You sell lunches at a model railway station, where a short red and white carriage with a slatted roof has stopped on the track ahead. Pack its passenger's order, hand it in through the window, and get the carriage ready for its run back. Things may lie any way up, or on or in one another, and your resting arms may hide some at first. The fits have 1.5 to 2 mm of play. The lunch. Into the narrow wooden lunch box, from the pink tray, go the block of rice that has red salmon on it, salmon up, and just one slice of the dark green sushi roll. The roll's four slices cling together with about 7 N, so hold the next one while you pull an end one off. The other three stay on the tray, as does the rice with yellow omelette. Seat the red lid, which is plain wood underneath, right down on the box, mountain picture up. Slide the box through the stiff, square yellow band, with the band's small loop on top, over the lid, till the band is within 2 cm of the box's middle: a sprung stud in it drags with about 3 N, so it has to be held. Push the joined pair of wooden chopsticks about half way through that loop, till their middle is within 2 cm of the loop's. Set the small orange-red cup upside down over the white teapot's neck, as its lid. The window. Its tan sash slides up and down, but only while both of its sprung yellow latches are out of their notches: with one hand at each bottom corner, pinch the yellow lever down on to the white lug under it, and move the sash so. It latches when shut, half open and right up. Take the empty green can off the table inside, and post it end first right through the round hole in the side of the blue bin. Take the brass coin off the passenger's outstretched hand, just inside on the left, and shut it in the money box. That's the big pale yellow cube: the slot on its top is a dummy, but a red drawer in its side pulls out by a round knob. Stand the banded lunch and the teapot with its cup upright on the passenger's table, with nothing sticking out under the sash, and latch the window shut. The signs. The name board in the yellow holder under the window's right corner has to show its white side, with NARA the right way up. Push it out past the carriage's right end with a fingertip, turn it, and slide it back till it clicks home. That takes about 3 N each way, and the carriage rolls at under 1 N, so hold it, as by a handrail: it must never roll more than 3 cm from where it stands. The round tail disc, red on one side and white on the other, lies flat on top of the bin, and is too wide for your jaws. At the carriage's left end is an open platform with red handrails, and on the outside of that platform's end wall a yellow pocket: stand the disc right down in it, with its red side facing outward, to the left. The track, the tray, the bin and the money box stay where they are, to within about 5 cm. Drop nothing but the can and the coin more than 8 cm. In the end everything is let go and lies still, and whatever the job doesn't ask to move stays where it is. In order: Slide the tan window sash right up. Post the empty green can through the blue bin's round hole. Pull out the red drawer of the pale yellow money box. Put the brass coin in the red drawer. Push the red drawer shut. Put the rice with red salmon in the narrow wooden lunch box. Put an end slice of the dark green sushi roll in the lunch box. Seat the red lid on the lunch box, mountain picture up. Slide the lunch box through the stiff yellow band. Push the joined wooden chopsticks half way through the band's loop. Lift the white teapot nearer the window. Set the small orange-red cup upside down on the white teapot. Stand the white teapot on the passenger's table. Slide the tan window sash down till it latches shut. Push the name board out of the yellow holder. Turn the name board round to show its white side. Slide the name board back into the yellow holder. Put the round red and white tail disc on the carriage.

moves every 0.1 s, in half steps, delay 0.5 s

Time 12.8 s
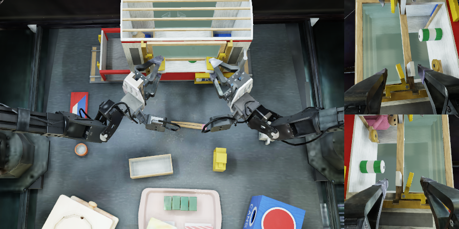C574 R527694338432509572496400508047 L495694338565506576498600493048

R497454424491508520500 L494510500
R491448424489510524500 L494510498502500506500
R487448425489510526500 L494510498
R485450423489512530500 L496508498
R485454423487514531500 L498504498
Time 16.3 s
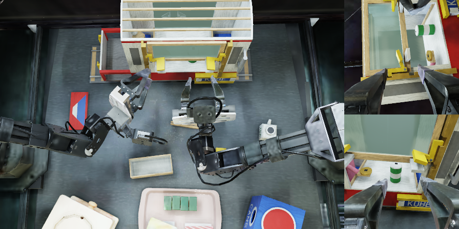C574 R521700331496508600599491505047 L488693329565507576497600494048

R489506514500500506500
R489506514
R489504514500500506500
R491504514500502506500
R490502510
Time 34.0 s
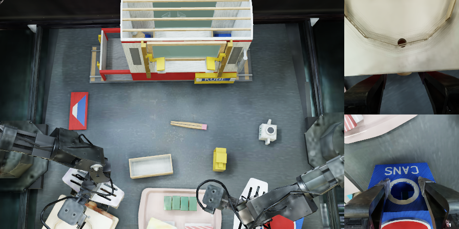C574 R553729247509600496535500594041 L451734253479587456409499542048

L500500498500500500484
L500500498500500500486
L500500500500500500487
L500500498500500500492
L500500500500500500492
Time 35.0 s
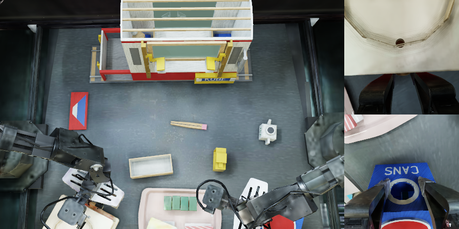C574 R553729247509600496535500594041 L451734253479587456409499541021

R463472554476518533500 L533500566
R467472563476522535500 L533500568
R469474563480522537500 L524500545
R469476563482522539500 L511500525
R469478563488520542500 L506500508
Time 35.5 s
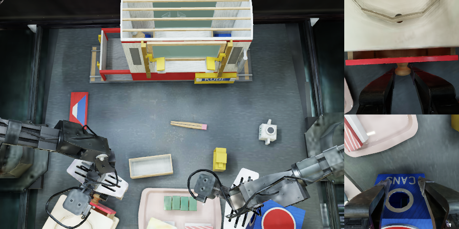C574 R546727252501599489537510593041 L454734259479587456409499541021

R469478567490522542500 L504500506
R467480569494522540500 L506500506
R467484575498524540500 L504500506
R466486577504526538500 L504500504
R466488579508526538500
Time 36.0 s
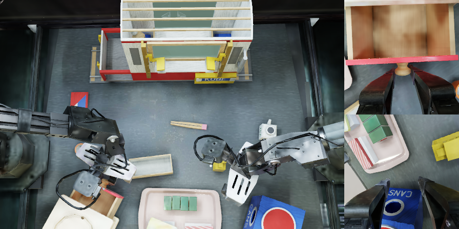C574 R539721263474594476542533585041 L458734268479587456409499541021

R466490583514526537500
R464490586516528535500
R464488588521526533500
R466492589523526529500
R479500563517518517500
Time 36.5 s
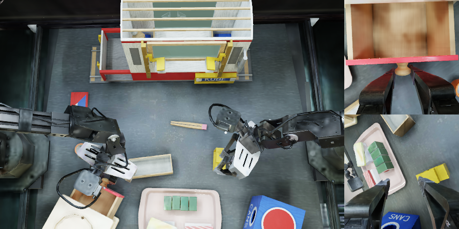C574 R531715278439577482540550577041 L458734268479587456409499541021

R479504563517520515500
R475504573523522517500
R481508563517520513500
R481506567520520511500
R477504575528522511500
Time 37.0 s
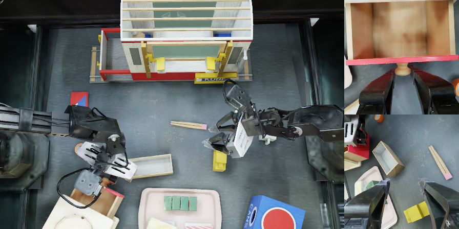C574 R524710294420560502540551576041 L458734268479587456409499541021

R481508561522520507500
R477504563522522507500
R471500573528526509500
R464498580536530510500
R464500580538530506500
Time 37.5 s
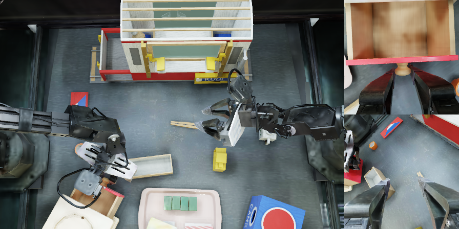C574 R519708307414546522544544578041 L458734268479587456409499541021

R464502578536530502500
R467502573536530502500
R478504547524522501500
R480504539520520501500
R480506537520520499500
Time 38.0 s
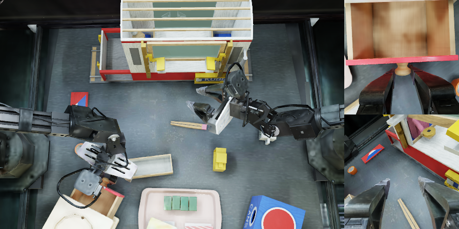C574 R515708322418534547556530577041 L458734268479587456409499541021

R478506537522520499500
R485504527514514499500
R487506521512510499500
R487504519512510499500
R487504519512510499500
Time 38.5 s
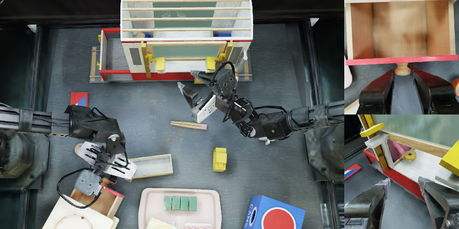C574 R510709334429522567570514570041 L458734268479587456409499541021

R489506520510510498500
R489504520510510500500
R491504520510510498500
R489502520510510498500
R491504512506506500500
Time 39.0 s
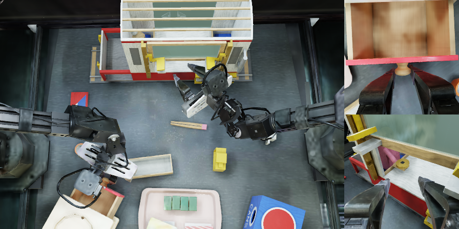C574 R508709340436515576577506564041 L458734268479587456409499541021

R496502508
R496502506
R498502506
R496500504
R496502504
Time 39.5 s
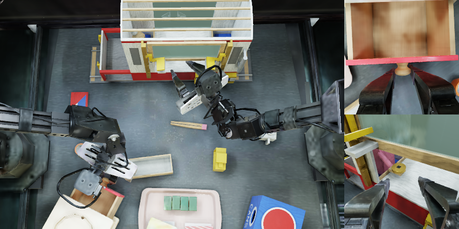C574 R507710343442511580581501559041 L458734268479587456409499541021

R496500504
hold
hold
hold
hold
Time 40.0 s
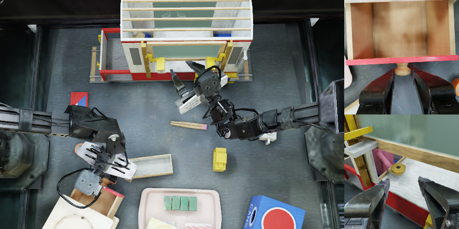C574 R506710343442510581581501558041 L458734268479587456409499541021

L500500500500500500523
L500500500500500500523
L498498500500500500516
hold
hold
hold
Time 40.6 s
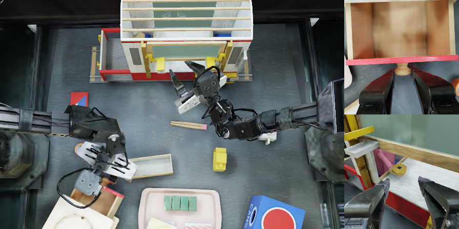C574 R506710343442510581581501558041 L458734269479587456409499541024

hold
R485502513 L504472508
R471502523 L507452516
R469506529 L511442519500498498500
R471506521 L511450519
R475504517502498498500 L511456515
R484502509 L510470510
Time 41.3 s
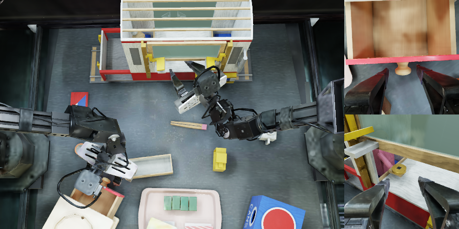C574 R505710344442510581581501558041 L458734269479587456409499542043

R484502507 L506482504
R485502511 L504492500
R485500511 L504494500
R487502511 L504494500
R487502511 L502496500
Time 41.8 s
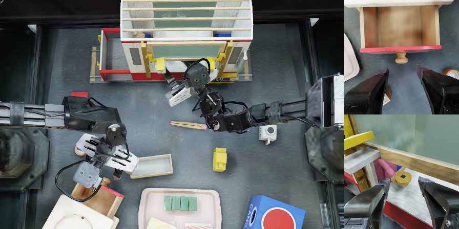C574 R500711349442509581581501558041 L460725272479587456409499541043

R490500508
R496502506 L500504500
R500498502 L498508500
L498506500
L496506498
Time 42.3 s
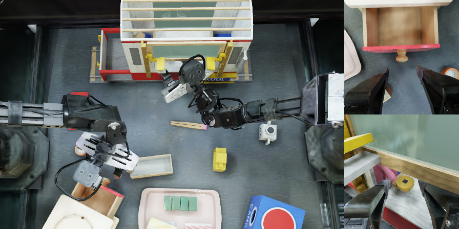C574 R497712351442509581581501558041 L460723272479587456409499541043

L496506498
R498498496 L494506498
L494506500
L494506500
L494506498
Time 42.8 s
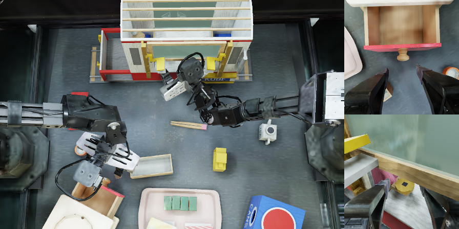C574 R496712353442509581581500558041 L461723273480588456409500541043

L496504498
L498504500
L496502500
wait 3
R500498502498502502500
R500500502
hold
R498500502
hold
hold
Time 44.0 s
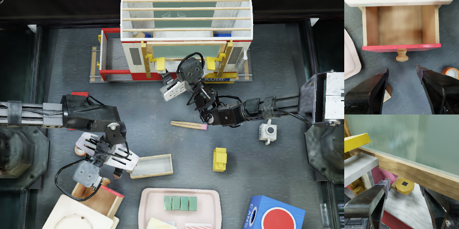C574 R497712353442510581581500558041 L460724272480587456409499541043

hold
hold
hold
hold
hold
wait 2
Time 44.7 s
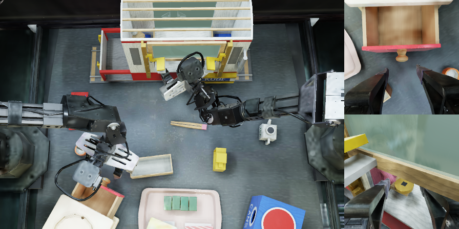C574 R497712353443510581582501558041 L460724272480587456409499541043

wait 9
R502504500500500498460
R502502500500500498460
R500500500502498498472
R502500500502500500472
R502500498500500500472
hold
hold
hold
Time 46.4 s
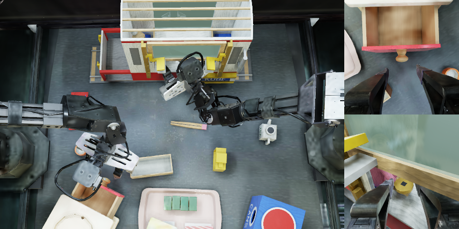C574 R496712353442510581582501558029 L460724272480587456409499541043

hold
R507490488500498498490
R513476477
R509480484
R498482494
R498492500
R498490502
R498488500
R498490500
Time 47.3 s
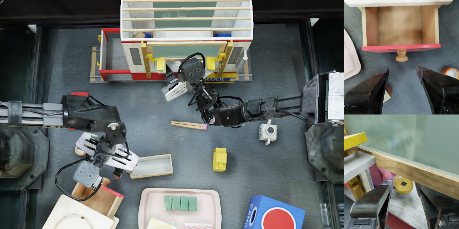C574 R498712352443511581582500558029 L460724272480587456409499541043

R498488502
R498486502
R498488502
R498490502
R500492502
R500496502
hold
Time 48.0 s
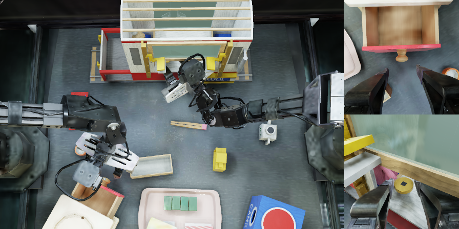C574 R498711351442511581581500559029 L460724272480587456409499541043

hold
hold
R517498475 L498496504500490500500
R534500454 L494494508498480500500
R547502432 L493488512498470500500
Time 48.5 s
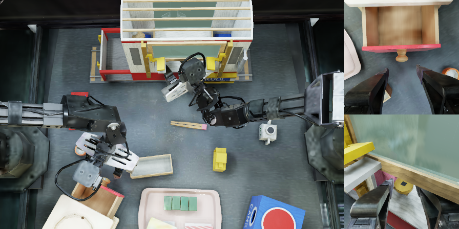C574 R498710351442510581581500559029 L460724272480587456409499541043

R533502443 L496490510500478500500
R535504444 L496488508500476498500
R545510440 L492488510498472498500
R547510436 L491486512498468498500
R539510442 L491486516498462498500
R532510453 L489484516498458500500
R523512475 L489482518498454498500
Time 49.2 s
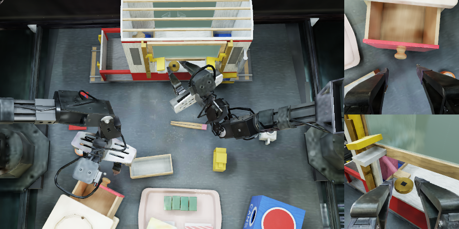C574 R504709343442510581581500558029 L459723274486587453404499528043

R513512485 L489482518496452498500
R506514492 L489482518496452498500
R502512490 L489484518496452498500
R477514477496490500490 L489484518498452498500
R452516464492482500490 L489484518496452500500
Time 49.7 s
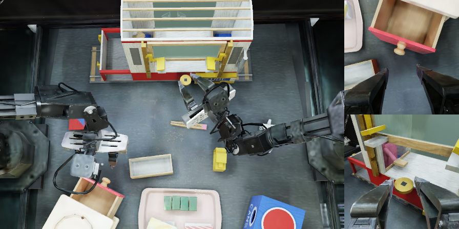C574 R511708333442509581581500558029 L457720277499587450400500502043

R432518451488476499490 L491486518496458500500
R424522447488474499490 L491490516498464500500
R423522442488472499490 L493490514498466498500
R448524458492480498490 L496494508498478498500
R448522456492480496490 L498494508498478500500
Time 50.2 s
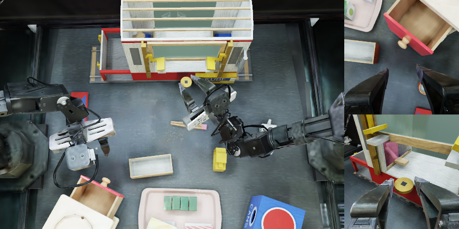C574 R510708331441510580580502560029 L454716281519586452406502466043

R440520449492476496490 L496496510498474502500
R431520441490472498490 L493492512498468500500
R450520454494480498490 L496496510498478500500
R450518450494478496490 L495496512498478500500
R445518441492476496490 L495496514498474500500
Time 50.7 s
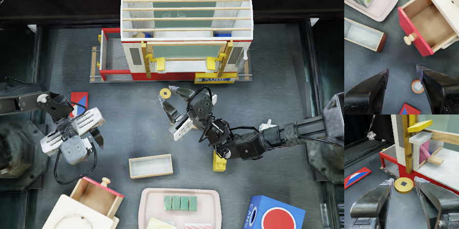C574 R496709323428515568570508571029 L452713284531585457417502445043

R435518431490470496490 L493494516498470500500
R454518448494480496490 L495498512500478500500
R456516446496478494490 L497496512500478500500
R449514438494474494490 L495496512498474500500
R441516429494470494490 L495494514498470500500
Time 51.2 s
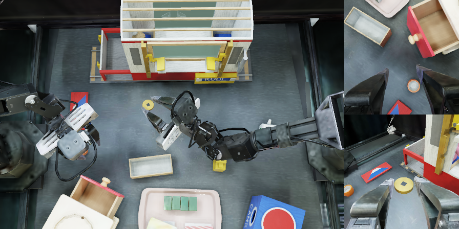C574 R484710315419519555557512581029 L451711285539584462428501430043

R440516421494468492490 L493492514498468500500
R442518419496468490490 L493492518498466500500
R448514422494470490490 L493492516498470500500
R452514420496468490490 L493492516498468500500
R452516416499466488490 L493492518500466500500
